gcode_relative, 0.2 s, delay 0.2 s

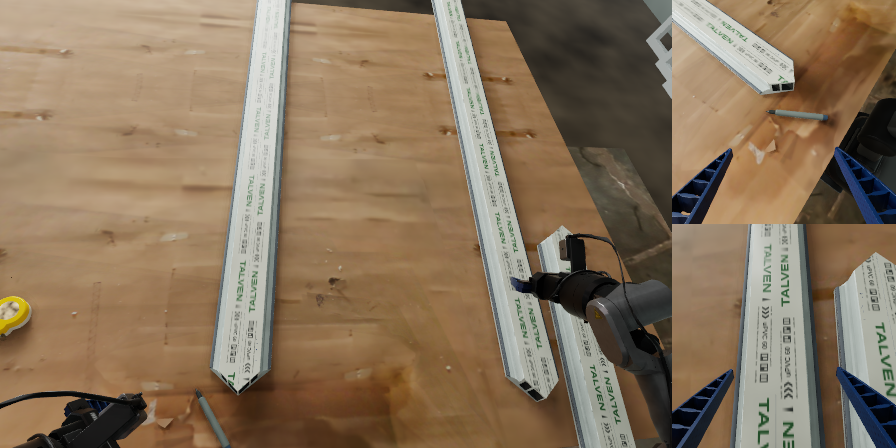R 534 -424 87, 58 -5 -81, -9 -100 0, 100. L 270 370 152, 41 -53 -74, -79 -61 0, 100. Camera 145 203 941, 53 -18 -83, -9 -98 15

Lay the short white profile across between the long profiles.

T1 G91 G1 X-34.8 Y-33.4 Z-0.4 A0.5 B4.7 C-0.8 S101.0
T2 G91 G1 X0.0 Y0.0 Z0.0 A0.0 B0.0 C0.0 S100.8
